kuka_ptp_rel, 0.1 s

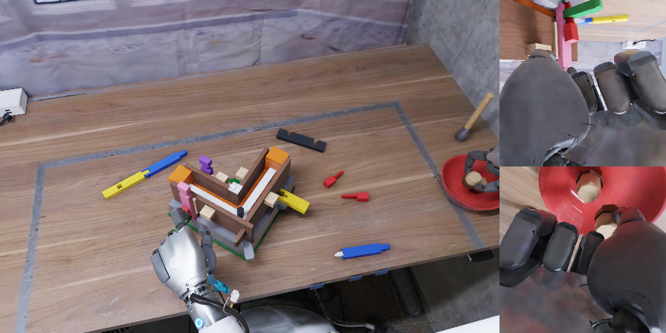R joints -78 -69 16 -58 -31 53 4, 431 -554 77, 15 18 -97, -99 -1 -15, 29, tips -31 -139 247, -31 -179 250, -8 -135 151, 11 -139 143, 32 -146 135. L joints 86 16 41 -127 68 54 28, 421 120 158, 77 -18 -61, 54 70 47, 26, tips -21 150 239, -20 183 240, 0 141 147, 18 144 139, 35 150 128. Camera 48 86 883, 55 -12 -83, -21 -98 0

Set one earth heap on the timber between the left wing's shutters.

R: PTP_REL {A1 0.31, A2 -0.03, A3 -0.26, A4 0.24, A5 -0.06, A6 0.11, A7 -0.06}
R: GRIP(0.0)
L: GRIP(24.5)
